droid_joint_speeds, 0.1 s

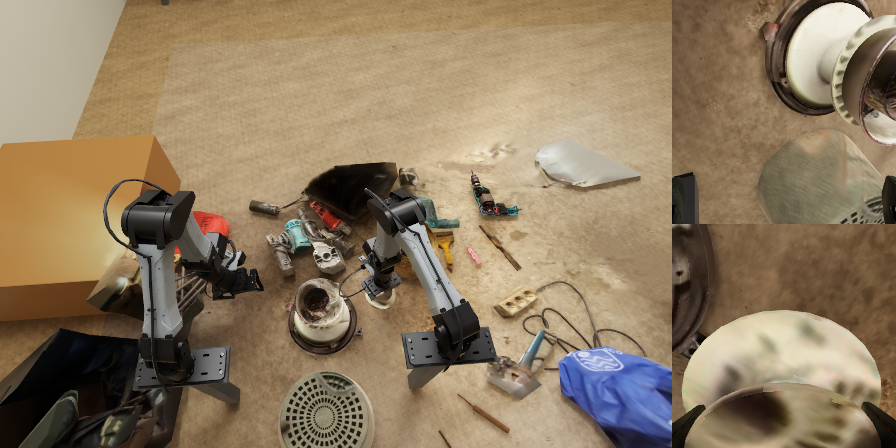R joints 19 167 67 8 0 -6, 272 -213 183, -3 -1 -100, 43 -90 0, 74. L joints -8 134 40 7 22 -9, 246 213 328, -1 -37 -93, 1 -93 37, 98. Camera -198 -37 1412, 52 -3 -85, -7 -100 -1

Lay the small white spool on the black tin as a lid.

[0.51, -0.76, -0.22, -0.56, -0.04, 0.04, 0.66, 0.00, 0.00, 0.00, 0.00, 0.00, 0.00, 0.00]
